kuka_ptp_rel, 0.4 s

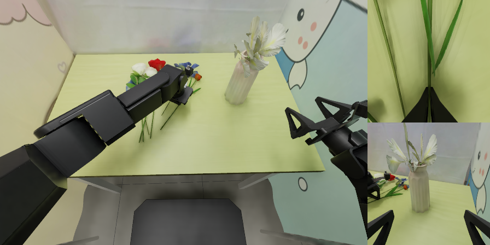R joints 19 24 -19 -111 -32 27 14, 470 -303 187, 94 34 -9, 34 -94 0, 99. L joints 43 -10 -60 66 43 15 -74, 615 37 15, 16 -10 -98, -50 -86 0, 3. Torso joints 60. Base. Camera 218 25 547, 49 -1 -87, -1 -100 0

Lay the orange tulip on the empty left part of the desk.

R: GRIP(99.8)
L: PTP_REL {A1 0.36, A2 0.00, A3 0.00, A4 1.83, A5 0.00, A6 1.75, A7 -3.62}
L: GRIP(0.0)
